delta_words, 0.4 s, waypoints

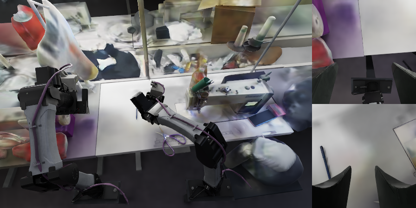R -8 730 490, 21 50 84, 96 6 -28, 38. L -347 595 362, -1 88 48, 100 -1 4, 87. Camera 901, 0 83 56, 100 1 0

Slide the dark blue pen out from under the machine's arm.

R left 121 down 111 away 38 tipnear 16 ccw 19 tipright 3 L right 0
